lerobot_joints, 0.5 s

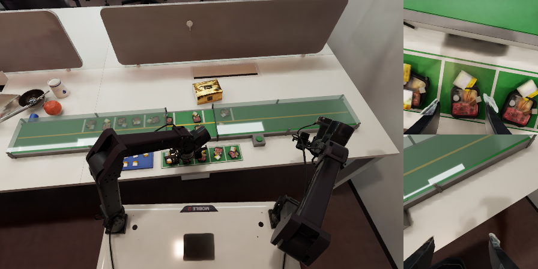R joints -35 51 48 -46 -7 -6, 225 -434 167, 57 -28 -77, -44 -90 0, 57. L joints -53 104 71 -49 -18 -65, 255 49 32, 28 8 -96, 24 -97 -1, 52. Camera -166 0 866, 54 -2 -84, -3 -100 1
{"right_j1.pos": -34.8, "right_j2.pos": 50.6, "right_j3.pos": 47.6, "right_j4.pos": -46.0, "right_j5.pos": -6.7, "right_j6.pos": -6.1, "right_grip.pos": 65, "left_j1.pos": -52.9, "left_j2.pos": 104.2, "left_j3.pos": 71.3, "left_j4.pos": -48.8, "left_j5.pos": -18.4, "left_j6.pos": -65.4, "left_grip.pos": 59}

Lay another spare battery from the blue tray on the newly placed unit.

{"right_j1.pos": -34.8, "right_j2.pos": 50.6, "right_j3.pos": 47.6, "right_j4.pos": -46.0, "right_j5.pos": -6.7, "right_j6.pos": -6.1, "right_grip.pos": 66, "left_j1.pos": -43.3, "left_j2.pos": 91.8, "left_j3.pos": 61.9, "left_j4.pos": -48.2, "left_j5.pos": -16.6, "left_j6.pos": -54.7, "left_grip.pos": 60}
